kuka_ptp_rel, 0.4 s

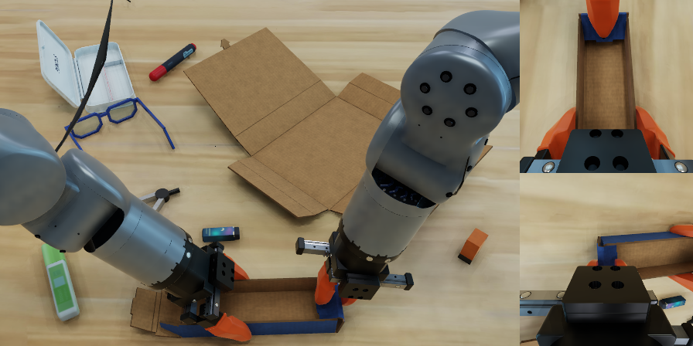R joints 56 119 -75 37 6 -126, 210 -49 30, 0 19 -98, -4 98 19, 20. L joints -47 112 -41 -9 -21 35, 203 54 14, 3 -58 -82, -100 -4 -1, 57. Camera -62 19 521, 69 4 -72, 4 -100 -1

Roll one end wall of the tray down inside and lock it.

R: PTP_REL {A1 3.25, A2 6.98, A3 -12.71, A4 14.09, A5 -5.74, A6 2.68}
R: GRIP(5.8)
L: GRIP(54.7)
